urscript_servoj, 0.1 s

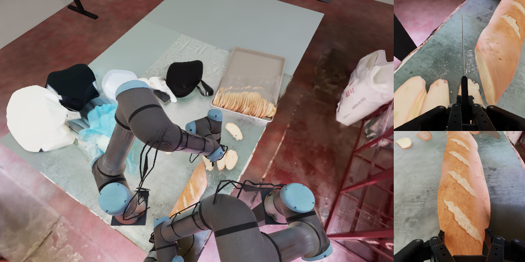R joints 192 -44 97 -123 -119 319, -117 177 27, 54 -20 -82, -48 -87 -11, 66. L joints 29 -55 113 -134 -110 -60, 277 -52 52, -40 2 -91, -1 100 3, 13. Camera -170 15 1193, 49 2 -87, 0 -100 -2
servoj([3.3527, -0.7592, 1.7016, -2.1496, -2.0839, 5.5634]) # right
rq_move(63) # right
servoj([0.5066, -0.9584, 1.9647, -2.3464, -1.9195, -1.0386]) # left
rq_move(216) # left

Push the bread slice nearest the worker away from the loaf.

rq_move(62) # right
servoj([0.3896, -0.9566, 2.0925, -2.5040, -1.9424, -1.1413]) # left
rq_move(255) # left
